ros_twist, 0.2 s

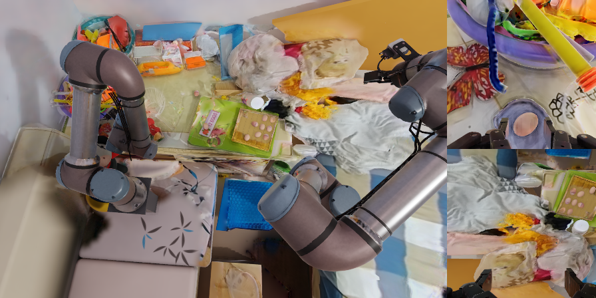R 376 -474 598, 46 4 -89, -3 100 3, 88. L 399 589 49, 29 42 -86, 85 -53 3, 46. Camera -154 8 1295, 34 2 -94, 7 -100 1

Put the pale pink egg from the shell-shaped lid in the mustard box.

right_twist: {linear: {x: 0.000, y: 0.000, z: 0.000}, angular: {x: 0.00, y: 0.00, z: 0.00}}
right_gripper: {position: 0.088}
left_twist: {linear: {x: 0.001, y: 0.000, z: 0.002}, angular: {x: 0.00, y: 0.00, z: 0.00}}
left_gripper: {position: 0.047}
